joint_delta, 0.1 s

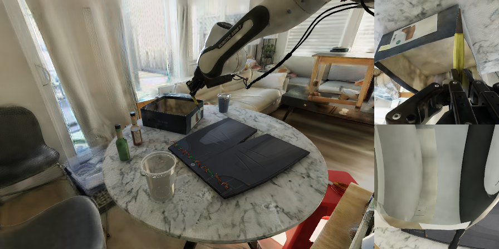R joints -6 25 4 -103 -2 163 -3, 786 -29 248, 56 -1 -83, -2 100 -3, 11. Camera 112 516 515, 72 -53 -45, -61 -79 -3

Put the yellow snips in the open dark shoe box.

R492587511630504473476489
